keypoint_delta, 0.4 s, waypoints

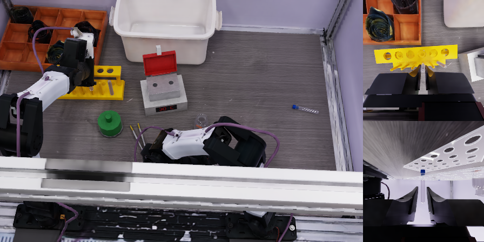R 114 1225 549, 57 80 19, -31 0 95, 24. L -293 1183 842, 6 72 69, 100 -1 -7, 10. Camera 1284, 0 87 50, 100 0 0

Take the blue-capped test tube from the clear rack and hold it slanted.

R499502501500499505502499496 L500521503489501501510501499
